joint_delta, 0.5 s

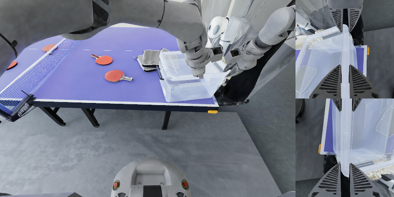R joints 89 -68 -154 -104 12 -20 47, 606 -432 236, 42 -8 -90, 90 14 41, 25. L joints -53 -2 108 -78 -83 43 2, 585 -273 237, 43 -46 -77, -90 -13 -43, 23. Base. Head 0 48. Camera 48 25 651, 66 0 -75, 0 -100 0

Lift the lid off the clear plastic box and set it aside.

R501500500503500501504519 L500500500500500503500477 B500500500 E500499
